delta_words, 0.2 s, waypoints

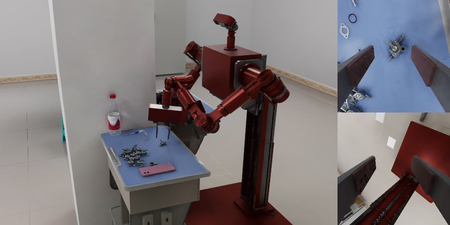R 172 799 1835, 40 81 -44, -55 59 59, 53. L -31 776 1777, -10 98 18, 99 10 -2, 54. Camera 830, 0 34 94, 100 0 0

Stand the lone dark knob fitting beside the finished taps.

R right 0 tipaway 0 L close 5
